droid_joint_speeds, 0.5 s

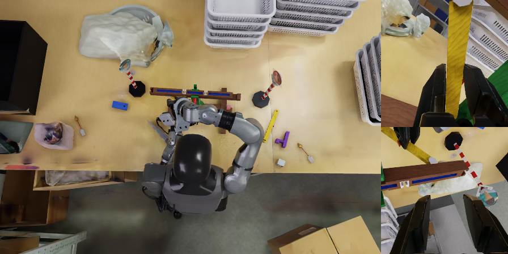R joints -142 -40 84 2 5 -16 62, 267 101 315, 43 43 -79, -25 90 35, 35. L joints -2 2 -19 -27 -29 0 23, 316 95 146, 100 3 0, 2 -82 57, 18. Camera -48 9 1340, 21 2 -98, 10 -100 0

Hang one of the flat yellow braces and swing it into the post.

[0.00, 0.00, 0.00, 0.00, 0.00, 0.00, 0.00, 0.56, -0.02, 0.02, -0.06, 0.02, -0.09, -0.10, 0.05, 1.00]
